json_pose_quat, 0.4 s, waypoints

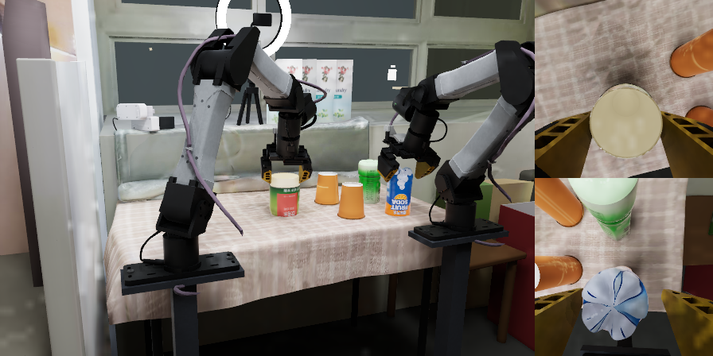R 206 -304 103, 41 1 -91, 2 -100 0, 94. L 312 -12 96, 39 -9 -92, -26 -97 -2, 73. Camera -745 411 353, 92 -33 -22, -33 -94 0
{"right": {"position": [0.206, -0.304, 0.103], "rotation": [0.002, -0.978, -0.009, -0.208], "gripper": 0.094}, "left": {"position": [0.312, -0.012, 0.096], "rotation": [0.019, 0.970, -0.128, 0.205], "gripper": 0.073}}

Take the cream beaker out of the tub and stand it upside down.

{"right": {"position": [0.217, -0.304, 0.159], "rotation": [0.003, -0.972, -0.005, -0.234]}, "left": {"position": [0.319, -0.022, 0.136], "rotation": [0.045, 0.965, -0.122, 0.228], "gripper": 0.068}}
